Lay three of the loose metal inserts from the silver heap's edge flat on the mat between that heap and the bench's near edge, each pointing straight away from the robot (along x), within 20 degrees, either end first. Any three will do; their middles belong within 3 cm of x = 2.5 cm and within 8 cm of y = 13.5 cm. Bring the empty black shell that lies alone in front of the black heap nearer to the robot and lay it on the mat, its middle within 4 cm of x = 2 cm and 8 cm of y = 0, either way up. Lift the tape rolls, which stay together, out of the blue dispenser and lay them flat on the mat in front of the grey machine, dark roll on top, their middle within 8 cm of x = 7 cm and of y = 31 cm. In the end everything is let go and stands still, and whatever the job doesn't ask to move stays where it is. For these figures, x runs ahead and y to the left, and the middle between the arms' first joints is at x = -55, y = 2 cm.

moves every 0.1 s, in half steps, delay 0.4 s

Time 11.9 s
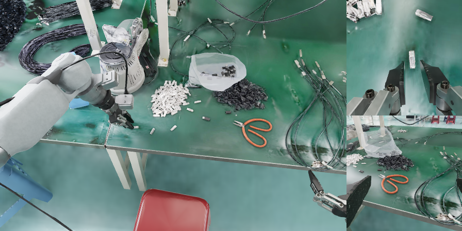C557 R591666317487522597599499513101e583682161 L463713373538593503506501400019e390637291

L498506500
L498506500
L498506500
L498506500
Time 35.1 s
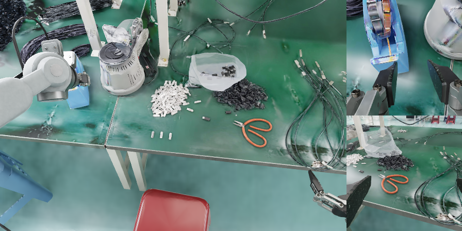C557 R591666317487522597599499513101e583682161 L421683397490582556599501515037e378604279

L475500527502496500500
L471500528502494500500
L479502523e511488511
L482500516502498502500e511484509
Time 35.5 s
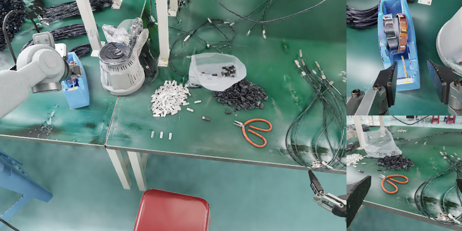C557 R591666317487522597599499513101e583682161 L414682405488580558598501520037e380604281

L484498514
L487498512500498500500
L487498512500498500500
L487500512502498500500
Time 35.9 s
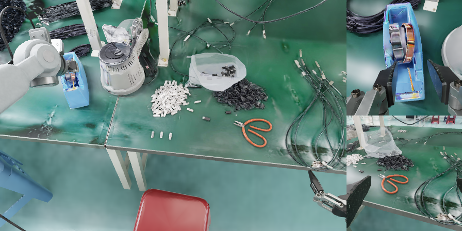C557 R591666317487522597599499513101e583682161 L410682410487580559598500522037e381603283

L489502511
L493502507
L496502502e507490505
Le506490503
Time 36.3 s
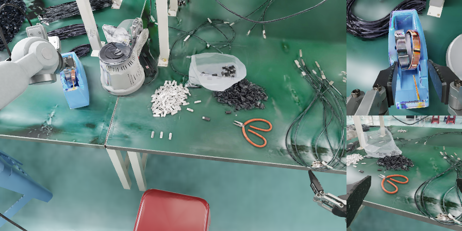C557 R591666317487522597599499513101e583682161 L407682413486579560597500523037e382602284

hold
hold
hold
hold
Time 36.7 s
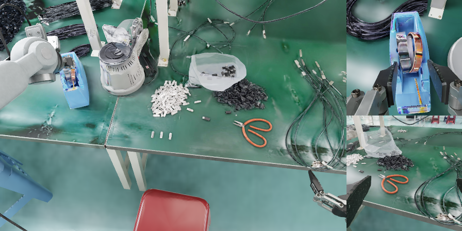C557 R591666317487522597599499513101e583682161 L406682414486579560597500523037e383602284

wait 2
L499518506500498500528
L496536515500498500528
L494546515498498500519
L490540513498498502505
L494530513
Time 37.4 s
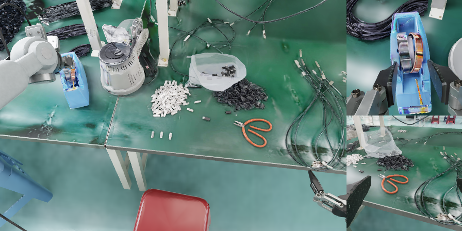C557 R591666317487522597599499513101e583682161 L406682414485578560597500524041e384601285

L497518506
L495514507
L495514509
L495516509
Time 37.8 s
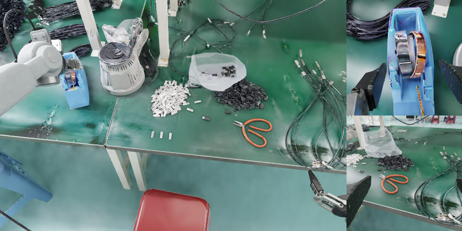C557 R591666317487522597599499513101e583682161 L406689417485579560597500525063e386603288

L495516507
L495516509
L495516509
L497512504
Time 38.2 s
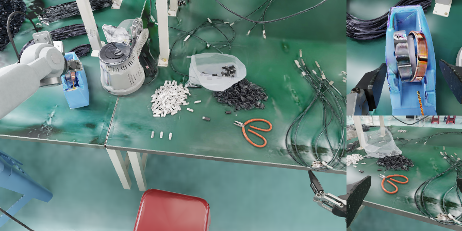C557 R591666317487522597599499513101e583682161 L405692419485579560597500525063e388605290

L498506500e506492503
Le504490501
hold
hold
